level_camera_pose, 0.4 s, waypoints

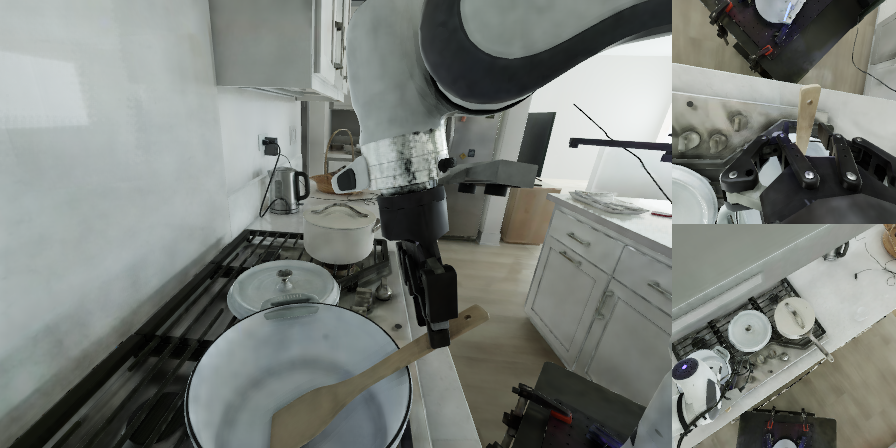R 120 231 283, 24 95 -19, 0 -20 -98, 44. Camera 426, 1 35 94, 100 -3 0
R530558321524595481500480402044

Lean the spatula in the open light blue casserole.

R536549330523595481501480402044
